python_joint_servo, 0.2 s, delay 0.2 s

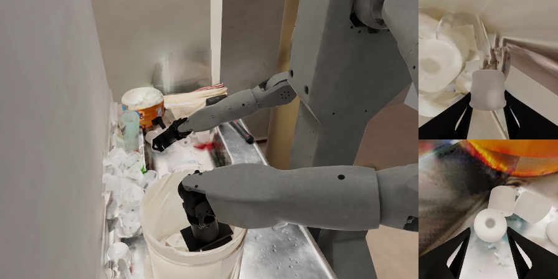R joints -5 -4 0 64 -33 -13 -40, 594 -368 40, 52 -50 -69, -69 -72 0, 71. L joints 27 63 -49 -95 -16 39 80, 470 394 250, -16 -2 -99, -95 -26 16, 49. Torso joints -65. Base. Camera 546 842 909, -12 -81 -58, -99 15 0
right.servo_j([-0.094, -0.075, -0.005, 1.118, -0.579, -0.234, -0.690])
right.gripper.move(0.071)
left.servo_j([0.479, 1.104, -0.857, -1.659, -0.273, 0.685, 1.404])
left.gripper.move(0.049)
torso.move(-0.065)
base.move(0.000, 0.000, 0.000)

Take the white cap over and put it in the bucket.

right.servo_j([-0.113, -0.081, -0.005, 1.083, -0.579, -0.225, -0.677])
right.gripper.move(0.072)
left.servo_j([0.510, 1.097, -0.919, -1.635, -0.263, 0.682, 1.394])
left.gripper.move(0.006)
